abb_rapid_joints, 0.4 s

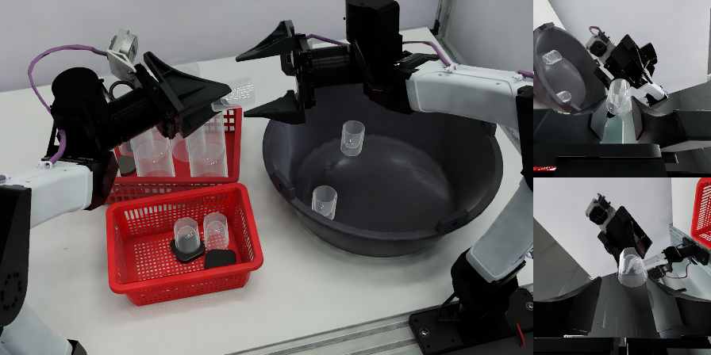R joints 22 79 55 16 -58 104, 268 -20 316, 18 98 -9, -37 -2 -93, 75. L joints -24 79 42 48 46 -76, 276 21 298, 33 -93 13, -39 -1 92, 39. Camera -434 140 885, 67 -18 -72, -26 -97 0
T_ROB_R: MoveAbsJ [22.1,79.3,54.6,15.8,-57.7,103.9], vmax, fine, tool0;
T_ROB_R: g_MoveTo 75.1;
T_ROB_L: MoveAbsJ [-24.2,78.6,41.6,47.9,45.7,-75.8], vmax, fine, tool0;
T_ROB_L: g_MoveTo 38.9;

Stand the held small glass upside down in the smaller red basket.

T_ROB_R: MoveAbsJ [14.2,74.1,61.4,-21.8,-56.1,83.8], vmax, fine, tool0;
T_ROB_R: g_MoveTo 74.9;
T_ROB_L: MoveAbsJ [-16.6,75.7,46.2,32.5,59.2,-62.0], vmax, fine, tool0;
T_ROB_L: g_MoveTo 0.0;
